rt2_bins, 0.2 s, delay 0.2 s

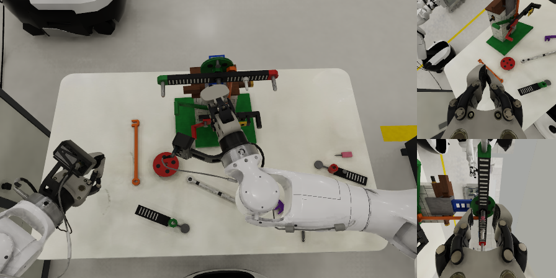R 541 24 310, 95 30 0, 0 0 100, 41. L 426 278 246, 76 -48 -43, -62 -73 -28, 0. Camera 186 53 897, 39 -2 -92, -6 -100 0

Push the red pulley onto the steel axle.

0 120 119 130 144 135 129 172 130 115 116 145 135 124 255
